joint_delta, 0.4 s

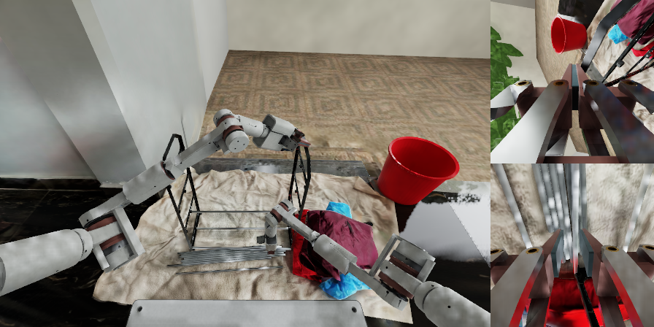R joints 139 -96 -148 -37 28 70 -49, 567 -104 63, 17 -8 -98, 98 -1 18, 20. L joints -132 -101 148 -85 -26 58 83, 671 -182 560, 40 -73 -55, -26 49 -84, 0. Torso joints 84. Base. Camera 113 1 1029, 71 0 -71, 0 -100 0

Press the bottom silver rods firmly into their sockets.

R504477538565484476464499 L491498503508492514501500 B500500500
